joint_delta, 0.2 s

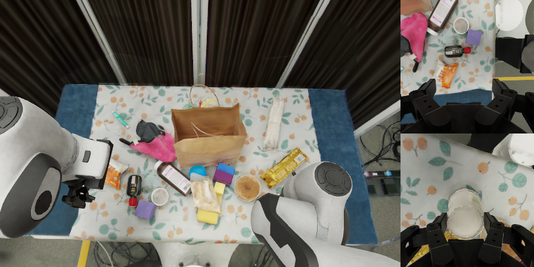R joints -16 -12 17 -168 9 155 107, 334 -263 98, -1 0 -100, -34 94 1, 55. L joints -1 -39 0 -154 1 113 44, 329 246 301, -2 1 -100, -100 2 2, 85. Camera 217 -27 898, 38 4 -92, 7 -100 -2

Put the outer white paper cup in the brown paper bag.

R498507501499497509502501
